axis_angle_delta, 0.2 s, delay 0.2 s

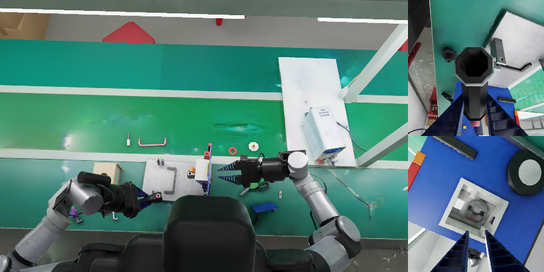R 351 -80 174, 4 93 -36, -87 -14 -47, 24. L 244 191 152, 12 -49 -86, 95 30 -5, 30. Camera 30 -11 1227, 41 0 -91, 3 -100 1

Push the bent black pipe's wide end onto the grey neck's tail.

right position: 0.0 0.0 0.0; gripper: 2.3
left position: 5.2 -3.0 1.4; rotation: -0.83 -0.20 -0.53 15.8; gripper: 0.0
